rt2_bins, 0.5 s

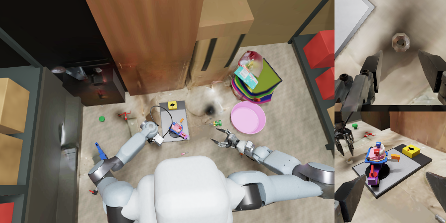R 317 -271 233, 58 73 -36, 79 -62 0, 75. L 359 120 51, 1 -1 -100, -68 73 -1, 45. Camera 51 38 1493, 34 -2 -94, -11 -99 -1

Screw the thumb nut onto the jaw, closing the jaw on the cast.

0 128 128 128 128 128 128 67 127 129 112 128 128 128 138
